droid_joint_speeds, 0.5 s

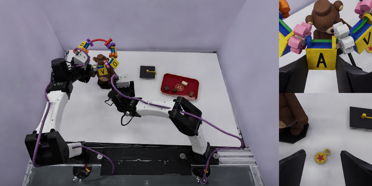R joints 63 117 82 6 57 23, 352 96 146, 96 5 -26, 6 -100 3, 59. L joints 7 73 60 -12 29 23, 390 278 249, 84 -40 -37, -48 -86 -17, 43. Camera -172 12 949, 52 0 -86, -1 -100 0

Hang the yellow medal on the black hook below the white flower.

[-0.15, 0.32, 0.31, -0.27, -0.29, 0.12, 0.36, -0.01, 0.00, 0.01, -0.01, -0.01, 0.00, 1.00]
